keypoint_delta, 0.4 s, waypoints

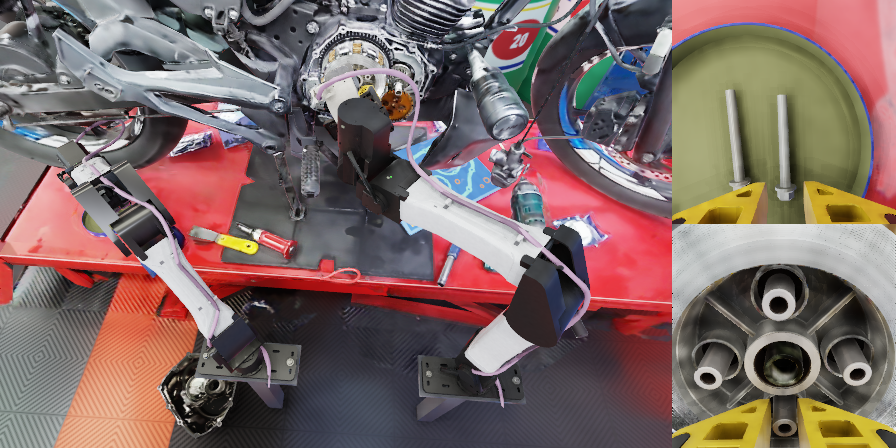R 48 456 577, 7 2 100, 86 -51 -5, 11. L -558 817 582, -32 90 29, 68 0 74, 16. Camera 856, 1 84 55, 100 -1 0

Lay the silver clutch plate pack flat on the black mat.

R500500500510494499490506501 L510433491494493511488493505
